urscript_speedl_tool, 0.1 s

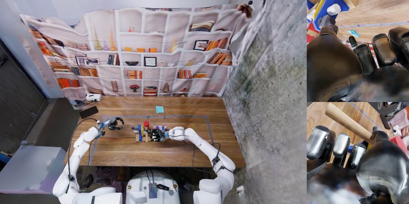R -33 1100 576, -89 1 45, 0 -100 3, 16, tips 44 -153 236, 46 -178 234, 36 -146 143, 59 -145 137, 72 -151 119. L -232 1108 628, 74 67 -6, -4 13 99, 31, tips -44 153 224, -44 196 223, -21 159 126, 2 160 127, 18 171 111. Camera 1289, 1 78 62, 100 -2 0

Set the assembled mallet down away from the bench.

speedl(in_tool([0.003, -0.046, -0.001, 0.00, 0.00, 0.00]), a=5) # right
rq_move(255) # right
set_thumb([0.000, 0.000, 0.000]) # right
set_index([0.000, 0.000, 0.000]) # right
set_middle([0.000, 0.000, 0.000]) # right
set_ring([0.000, 0.000, 0.000]) # right
set_little([0.000, 0.000, 0.000]) # right
speedl(in_tool([0.003, 0.001, 0.001, 0.00, 0.00, 0.00]), a=5) # left
rq_move(169) # left
set_thumb([0.000, 0.000, 0.000]) # left
set_index([0.000, 0.000, 0.000]) # left
set_middle([0.000, 0.000, 0.000]) # left
set_ring([0.000, 0.000, 0.000]) # left
set_little([0.000, 0.000, 0.000]) # left
